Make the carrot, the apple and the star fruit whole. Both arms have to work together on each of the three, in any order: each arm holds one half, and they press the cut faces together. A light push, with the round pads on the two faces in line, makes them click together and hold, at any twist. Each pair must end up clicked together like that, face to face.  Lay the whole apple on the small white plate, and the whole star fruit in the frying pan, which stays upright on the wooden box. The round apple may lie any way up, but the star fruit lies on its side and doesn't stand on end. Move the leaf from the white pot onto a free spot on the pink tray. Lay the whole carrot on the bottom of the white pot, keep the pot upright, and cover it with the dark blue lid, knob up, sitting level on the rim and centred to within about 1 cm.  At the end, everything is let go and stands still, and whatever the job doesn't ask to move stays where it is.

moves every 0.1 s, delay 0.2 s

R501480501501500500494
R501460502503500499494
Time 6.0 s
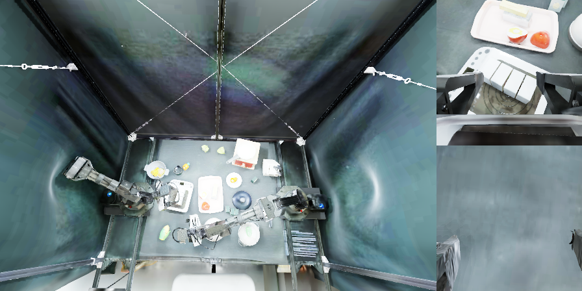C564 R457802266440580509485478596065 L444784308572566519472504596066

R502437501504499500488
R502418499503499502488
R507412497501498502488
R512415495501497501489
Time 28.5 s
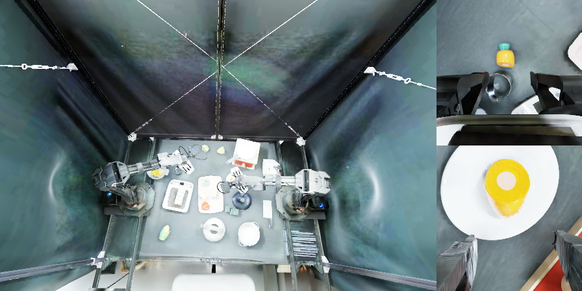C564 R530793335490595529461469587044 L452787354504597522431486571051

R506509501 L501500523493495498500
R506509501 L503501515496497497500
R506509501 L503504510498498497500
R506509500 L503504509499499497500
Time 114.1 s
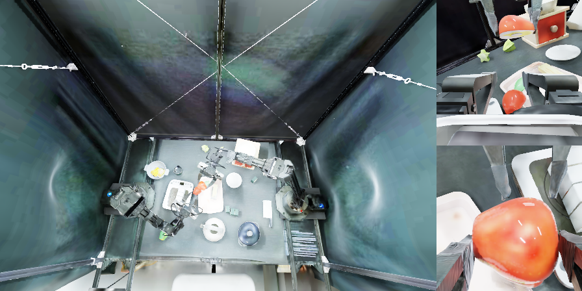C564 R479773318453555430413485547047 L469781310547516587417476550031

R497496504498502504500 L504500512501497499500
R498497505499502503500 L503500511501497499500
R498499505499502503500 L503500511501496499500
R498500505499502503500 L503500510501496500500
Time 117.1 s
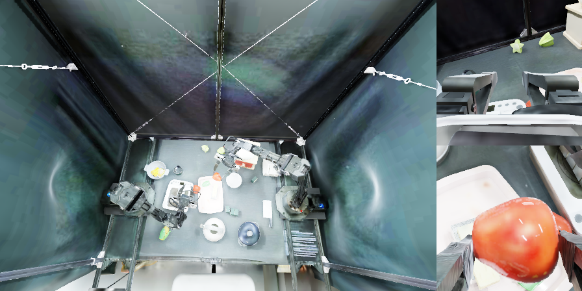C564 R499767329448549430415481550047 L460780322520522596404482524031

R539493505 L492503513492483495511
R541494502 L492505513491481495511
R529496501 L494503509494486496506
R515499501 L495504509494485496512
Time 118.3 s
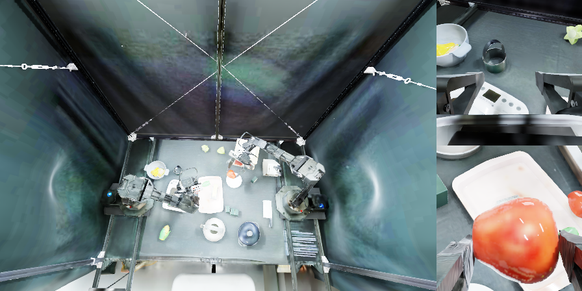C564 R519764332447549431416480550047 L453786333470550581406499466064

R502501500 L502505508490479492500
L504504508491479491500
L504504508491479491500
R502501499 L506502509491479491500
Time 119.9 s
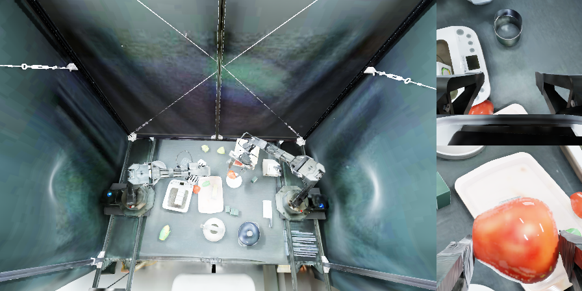C564 R519764332448549430415480550047 L459789342451584523457499410064

L501498501
L502498501
L501498502
L502498502
L501498502
L501498502
L501498502
L501497502
L501498502
L501498502
L509502490499499497500
L516506478499499497500
L519507474499500497500
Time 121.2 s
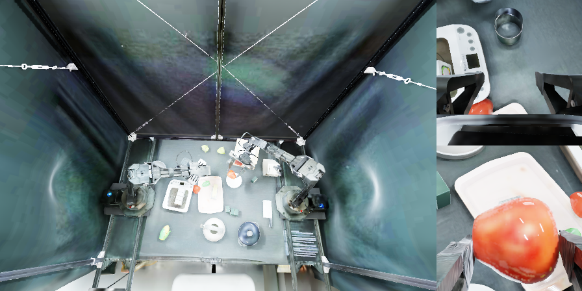C564 R519764332448549430416480550047 L459789342451584522458499409064

L521508469499502496500
L521509467499501496500
L519508470499500496500
L516512471498500496500
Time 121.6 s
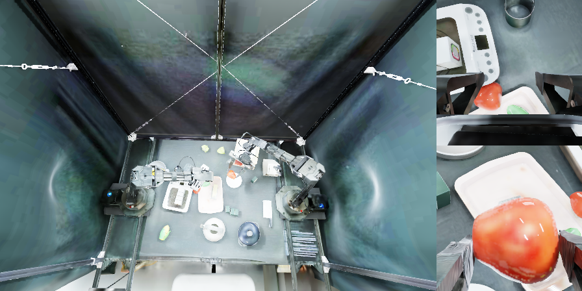C564 R519764332447549430416480550047 L465793333453586521458500409064

L514515474498500497500
L510511481498500497500
L506512487
L503513492
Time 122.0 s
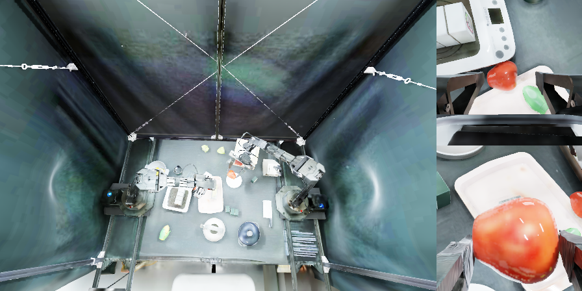C564 R519764332447549430416480550047 L469798324455587520458500409064

L501514494
L498513496
L497511497
L497509498
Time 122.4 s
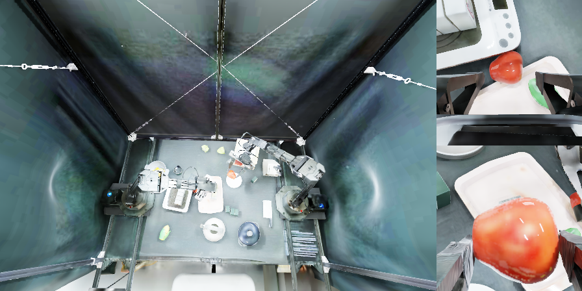C564 R519764332447549430416480550047 L471802322456588520458500409064

L497507499
L497507498
L497507499
L496507499
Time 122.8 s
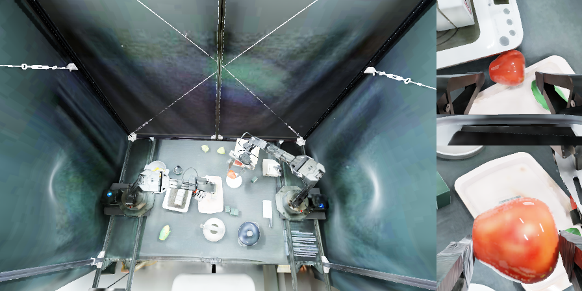C564 R519764332447549430416480550047 L470806322457588520458500409064

L497504499
L498502499
L498501499
L498500499
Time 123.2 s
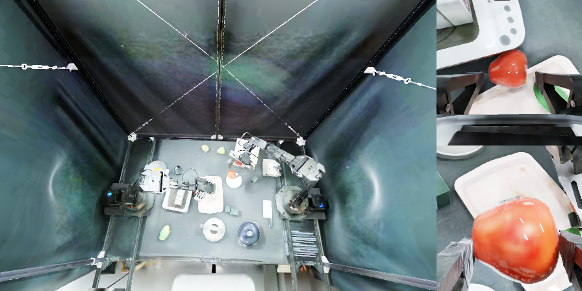C564 R519764332447549430416480550047 L469808322457588520458500409064

hold
L498500499
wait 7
L500497499
L499496499
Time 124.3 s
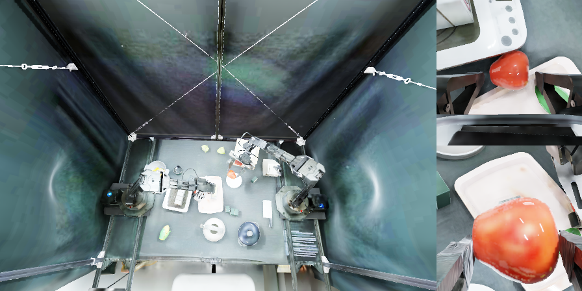C564 R519764332447549430416480550047 L469808322456588520458499409064

L499496499500500500494
L500496499500500500494
L500497499500500500488
L500497499500500499488
L501497499500500499488
L501498499500501500488
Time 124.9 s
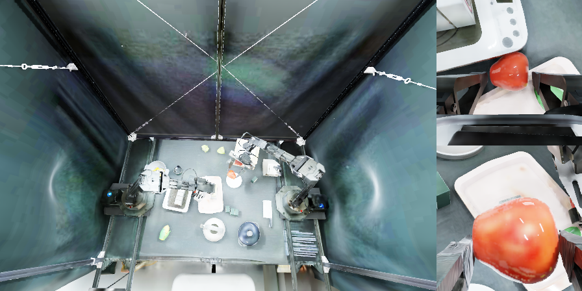C564 R519764332447549430416480550047 L468808321456588519458499409055

L501498500500500499488
L501498499500501500494
L501498500500500500494
L501498499500500499494
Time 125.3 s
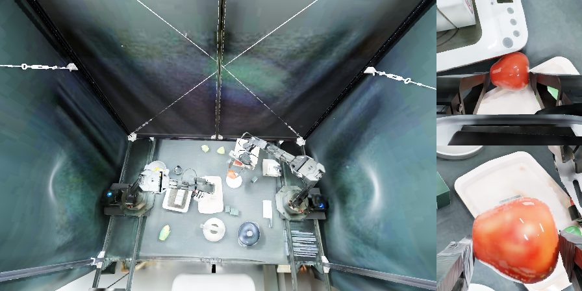C564 R519764332447549430416480550047 L468808321456588519458499409048

L501498500500501500504
L501498499
L501498499
L501498499
L501498499
L501498499
L501498500
L501498499
hold
L500498499
L501498500
hold
L501498499
R501508494503496496500 L506483499
R502516488506492492500 L509469498
R501517486507491492500 L512466498499500499500
R501520485510489490500 L505470495491500501500
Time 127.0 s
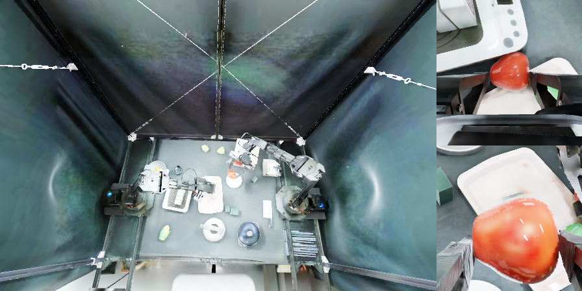C564 R520765332449550430415481549047 L468807321455587519459499409048

R503523485512487489500 L498473494484500503500
R503525486514486488500 L493479495480499503500
R503525487514486488500 L492483497479498503500
R503524491515486489500 L492487496478498501500
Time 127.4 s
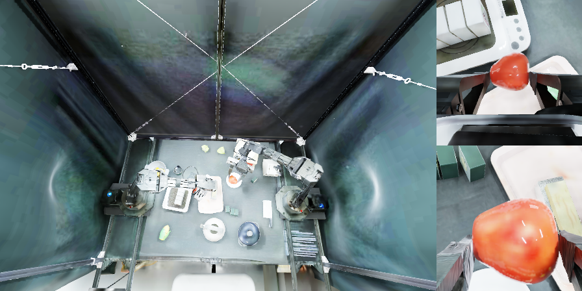C564 R522773326467565431407487533047 L469796318452587510457486411048

R503523493516485490500 L494487494478498500500
R501521494517486490500 L494488494478498498500
R500519496518486491500 L494489494478498498500
R499517498518486492500 L494490494478498497500
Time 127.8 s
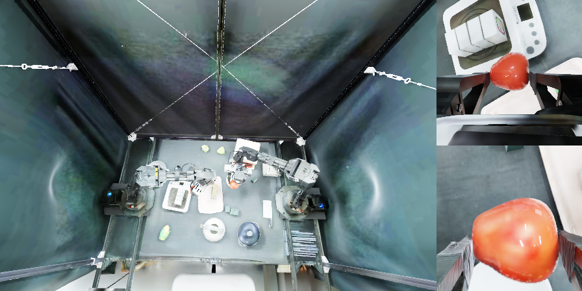C564 R524781322488579440401496515047 L465792316450585486458462418048

R497515500518486494500 L495490494478498497500
R495513502519486495500 L497490495478498495500
R493511503520486495500 L498490495478498494500
R491509503520486496500 L499491496479497493500
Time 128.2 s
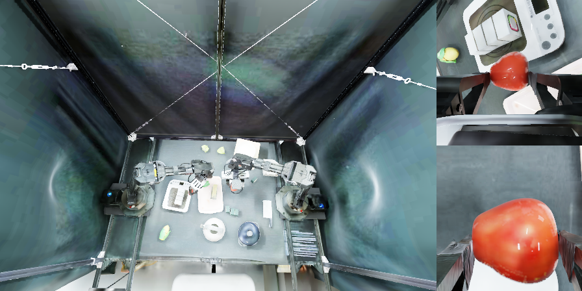C564 R525786321503589455400503500047 L464789314452581466457445429048

R489507503520485497500 L501491497479497492500
R486504503520485499500 L502492498479497491500
R484502504520486500500 L503492499480496490500
R481500504520486501500 L504493500481495489500
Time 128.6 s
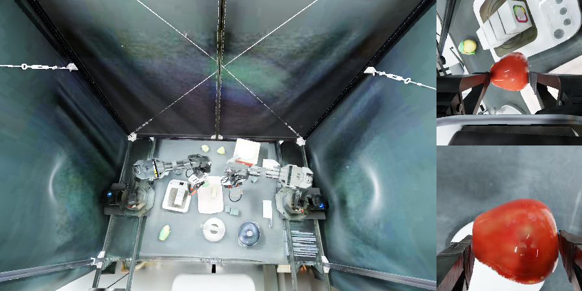C564 R523789322515597481402512483047 L464786311460572444451431447048

R480499503520486501500 L505495502481495489500
R477496500520485502500 L506495503481494488500
R474494499520485504500 L507496505482493488500
R472490498520485505500 L508498506483492487500
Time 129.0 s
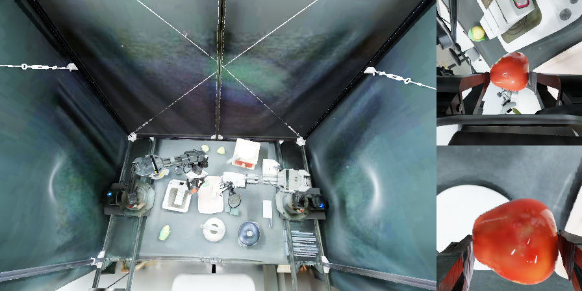C564 R518790323516598507406517470047 L465783311471562427441428462048

R470489496520485505500 L509500507484491487500
R469486493519485506500 L510500508485491486500
R467484491519484507500 L510500510485490486500
R466482488519484508500 L512499512486489485500
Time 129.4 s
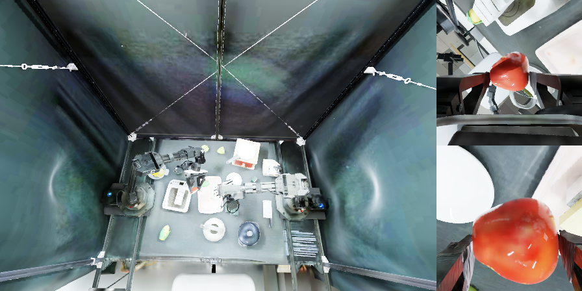C564 R510787322509595531411522459047 L468781312487550415431433471048

R465480485518484509500 L512499513487488485500
R464479482518484510500 L513497514489487485500
R465477481517485510500 L513497514490487486500
R474483485512489508500 L510499510493490490500
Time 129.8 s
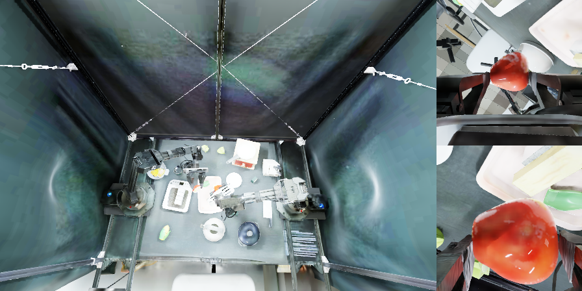C564 R502782319496588548417524450047 L471780315502539408422443474048

R478485487509490507500 L509498504495493494500
R479485488509491506500 L510498498496495497500
R479484488508492507500 L510498496497496498500
R481486486507493506500 L509498495497497498500
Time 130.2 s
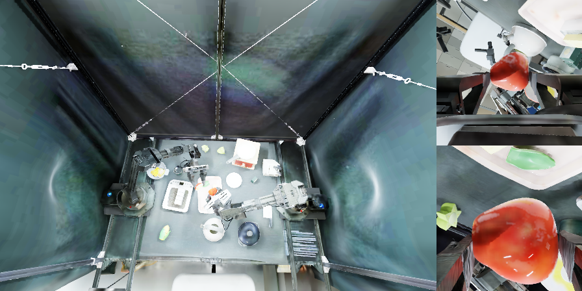C564 R493777313481578559423525441047 L475778318518530406418452469048

R484488489506494505500 L508498495498498498500
R485490494505495505500 L505499496
R485492498504496504500 L503500498
R485493500504496504500 L502500499
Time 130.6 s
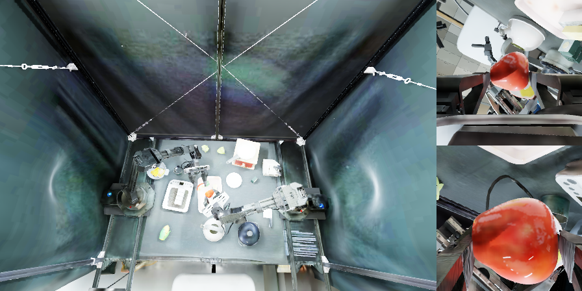C564 R489774310473573563426526438047 L477777317520528406418453468048

R485494500504496503500 L502500499
R486494501504496503500 L502500500
R487493501503497503500
R490494500502497503500
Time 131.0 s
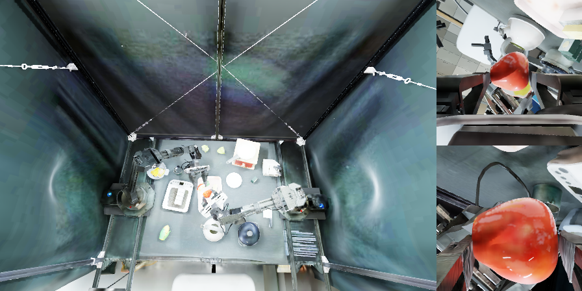C564 R486773310470571564427526437047 L477777316521527406418453468048

R492495500502498502500
R494495501502499502500
R494495500
R494494501
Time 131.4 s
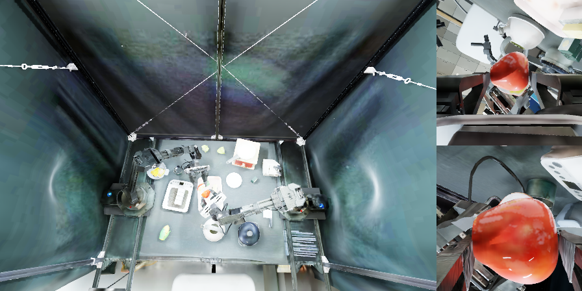C564 R484773309468570564428525436047 L478777316521527406418453468048

R494494500
R494494500
R494495500
R495495500
R494494500
R494494500
R494494500
R494493500502498502500
R494493500
R496496500
R496496500
R496496500
